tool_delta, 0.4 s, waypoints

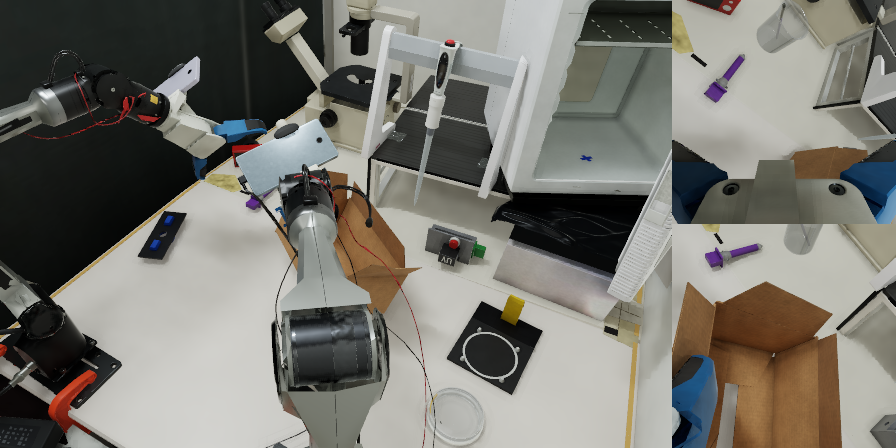R -67 621 696, -13 68 72, 88 -26 40, 2. L -203 600 834, 53 71 47, 79 -61 3, 45. Camera 820, 0 69 72, 100 1 0

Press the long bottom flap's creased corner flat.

R491447508510499509498 L500500500500500500501
